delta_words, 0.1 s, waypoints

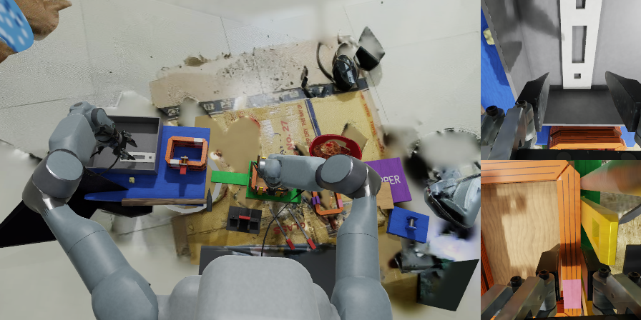R 139 1458 374, 1 100 0, -10 0 -99, 17. L -379 1308 479, 26 97 -2, 3 1 100, 50. Camera 1518, 1 95 33, 100 -1 0

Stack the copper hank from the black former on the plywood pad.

R away 1 tipaway 0 open 13 L right 60 up 40 near 30 tipright 1 close 10
